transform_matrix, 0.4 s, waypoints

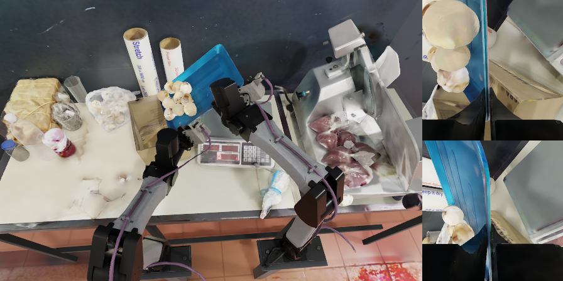R 437 -14 308, 89 -8 -45, -41 -58 -70, 2. L 395 133 212, 91 -31 -26, -40 -57 -72, 3. Camera -133 50 939, 54 -3 -84, -7 -100 -1
right matrix: 0.201 -0.408 0.891 0.437 -0.809 -0.582 -0.084 -0.014 0.553 -0.703 -0.447 0.308; gripper: 0.002
left matrix: -0.075 -0.401 0.913 0.395 -0.762 -0.567 -0.312 0.133 0.643 -0.719 -0.263 0.212; gripper: 0.003

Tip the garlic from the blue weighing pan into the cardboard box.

right matrix: 0.179 -0.366 0.913 0.430 -0.710 -0.691 -0.138 0.005 0.682 -0.623 -0.384 0.341; gripper: 0.000
left matrix: -0.116 -0.379 0.918 0.394 -0.643 -0.676 -0.360 0.136 0.757 -0.632 -0.165 0.218; gripper: 0.000
